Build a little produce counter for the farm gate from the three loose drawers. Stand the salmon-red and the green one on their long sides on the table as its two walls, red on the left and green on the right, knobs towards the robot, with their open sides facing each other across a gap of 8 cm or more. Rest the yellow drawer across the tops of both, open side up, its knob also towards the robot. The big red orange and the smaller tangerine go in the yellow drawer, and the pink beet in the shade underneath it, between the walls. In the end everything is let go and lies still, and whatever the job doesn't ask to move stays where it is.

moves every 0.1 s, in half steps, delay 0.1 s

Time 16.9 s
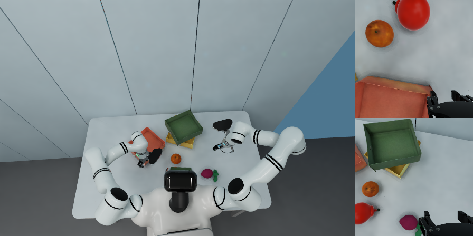C559 R559783370494597524597500525062e603675327 L445820360493600500450497414039e409727329

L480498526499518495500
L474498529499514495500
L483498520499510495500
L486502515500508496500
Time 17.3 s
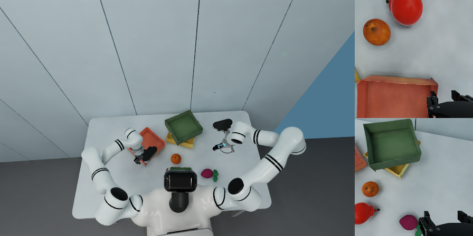C559 R559783370494597524597500525062e603675327 L441819365497600500440498420039e407725328

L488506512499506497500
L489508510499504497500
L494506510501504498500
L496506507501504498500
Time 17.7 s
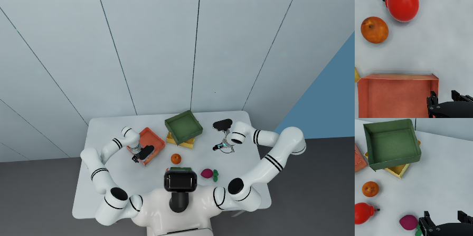C559 R559783370494597524597500525062e603675327 L439820368498600500436499423039e407724328

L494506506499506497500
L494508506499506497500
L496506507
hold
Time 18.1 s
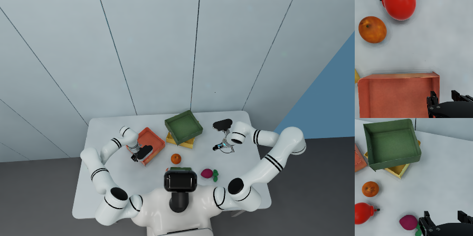C559 R559783370494597524597500525062e603675327 L438821369500600500432500426039e407725328

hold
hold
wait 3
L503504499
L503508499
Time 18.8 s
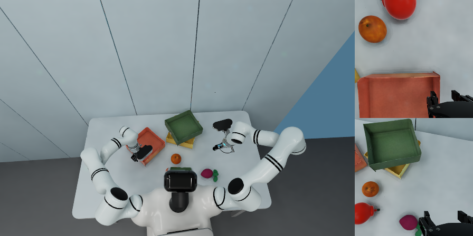C559 R559783370494597524597500525062e603675327 L438822369500600500433500426039e407725328

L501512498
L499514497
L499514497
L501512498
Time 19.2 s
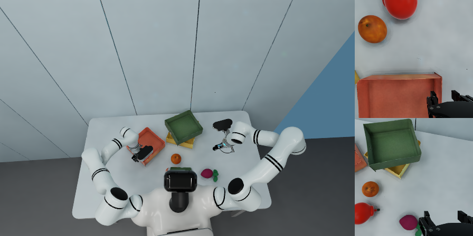C559 R559783370494597524597500525062e603675327 L438824369500600500433500426039e408726328

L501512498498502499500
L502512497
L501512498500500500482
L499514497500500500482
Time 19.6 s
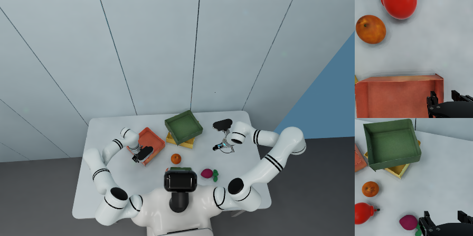C559 R559783370494597524597500525062e603675327 L439826369501600500432501427036e408727328

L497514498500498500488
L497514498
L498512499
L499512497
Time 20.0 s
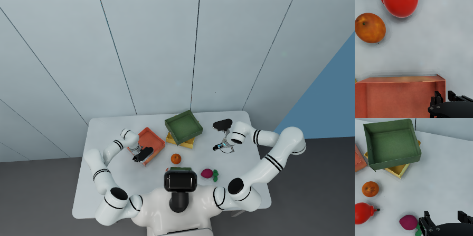C559 R559783370494597524597500525062e603675327 L439828369501600500432501426021e409728327

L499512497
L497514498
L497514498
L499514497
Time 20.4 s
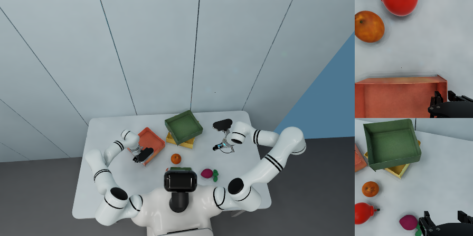C559 R559783370494597524597500525062e603675327 L439831369501600500432501426021e410730327

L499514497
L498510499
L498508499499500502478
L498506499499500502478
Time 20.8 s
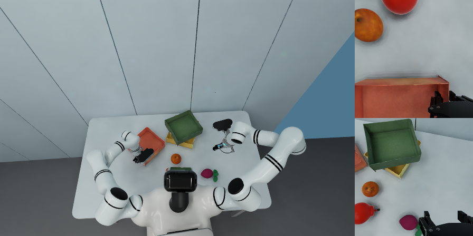C559 R559783370494597524597500525062e603675327 L439833369501600500433501426016e411731327

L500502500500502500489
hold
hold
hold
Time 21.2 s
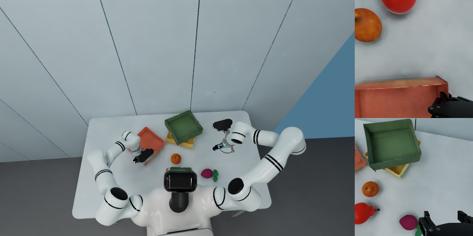C559 R559783370494597524597500525062e603675327 L439833369501600500432500427002e411730327

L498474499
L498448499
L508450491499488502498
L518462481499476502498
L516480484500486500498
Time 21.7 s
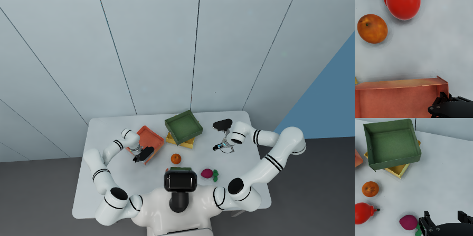C559 R559783370494597524597500525062e603675327 L441826367501600499437500422002e408728327

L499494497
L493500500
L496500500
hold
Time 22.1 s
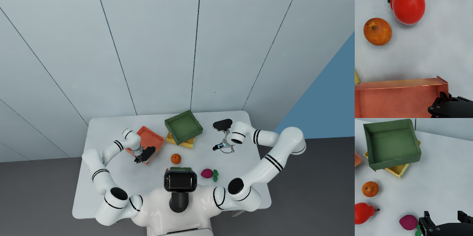C559 R559783370494597524597500525062e603675327 L442824366501600499440500420002e407727327

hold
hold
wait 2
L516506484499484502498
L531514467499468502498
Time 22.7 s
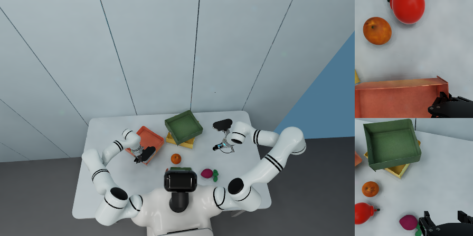C559 R559783370494597524597500525062e603675327 L442824365501600499443500418002e408728327

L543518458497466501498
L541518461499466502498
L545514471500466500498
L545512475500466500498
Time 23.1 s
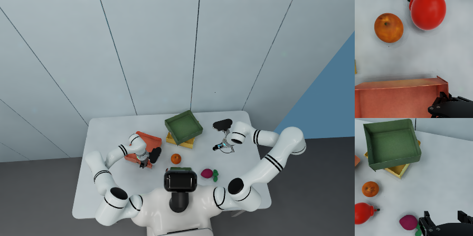C559 R559783370494597524597500525062e603675327 L449827359500600499467499406002e410732326

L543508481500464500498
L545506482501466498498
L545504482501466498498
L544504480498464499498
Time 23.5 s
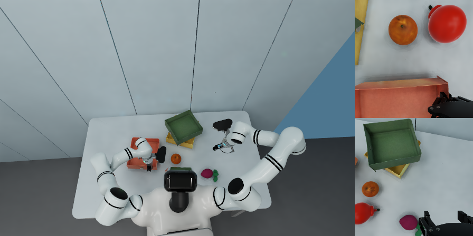C559 R559783370494597524597500525062e603675327 L457828355500600500494500400002e414736325

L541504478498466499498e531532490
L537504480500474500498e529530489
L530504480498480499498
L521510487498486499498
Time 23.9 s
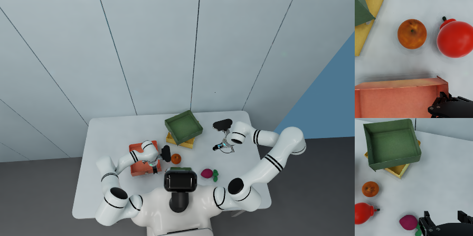C559 R559783370494597524597500525062e603675327 L464829351500600499517499402002e419741324

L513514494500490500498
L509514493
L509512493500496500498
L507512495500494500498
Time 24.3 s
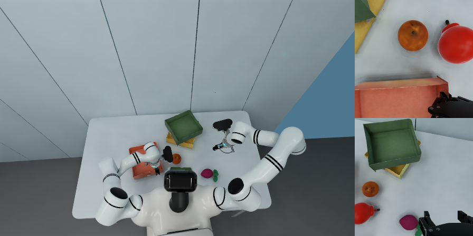C559 R559783370494597524597500525062e603675327 L467831350500600499524499403002e421743323

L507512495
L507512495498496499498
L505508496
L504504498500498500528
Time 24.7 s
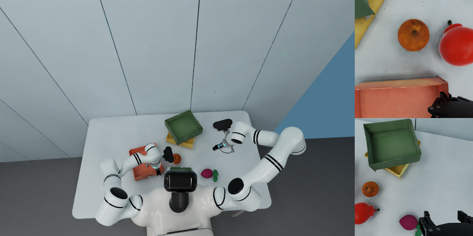C559 R559783370494597524597500525062e603675327 L468833350500600499527499404002e423744322

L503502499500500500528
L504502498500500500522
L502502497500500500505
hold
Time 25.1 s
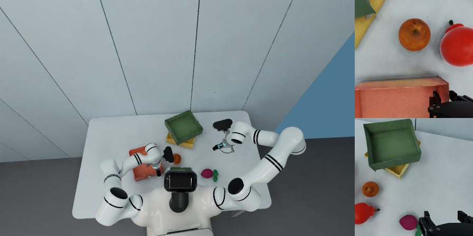C559 R559783370494597524597500525062e603675327 L468833350500600499528499404029e423744322

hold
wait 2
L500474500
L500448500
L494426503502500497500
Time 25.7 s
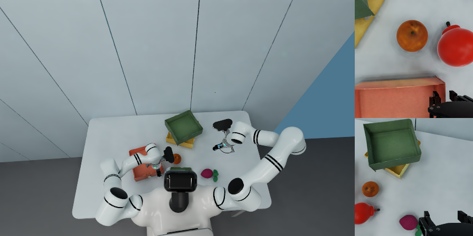C559 R559783370494597524597500525062e603675327 L468830349500600499528499404029e422744322

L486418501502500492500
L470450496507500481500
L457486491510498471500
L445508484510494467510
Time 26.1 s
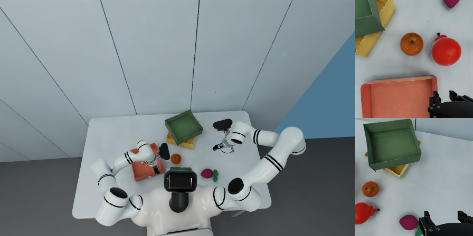C559 R559783370494597524597500525062e603675327 L467818349512599503526500403029e412741318

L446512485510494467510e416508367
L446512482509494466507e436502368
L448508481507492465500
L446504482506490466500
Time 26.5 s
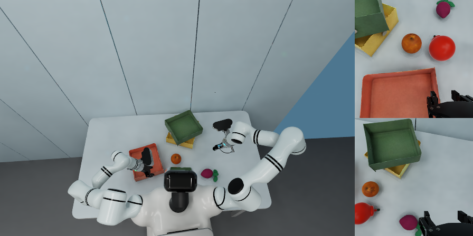C559 R559783370494597524597500525062e603675327 L458819346537592511525501403039e396741295

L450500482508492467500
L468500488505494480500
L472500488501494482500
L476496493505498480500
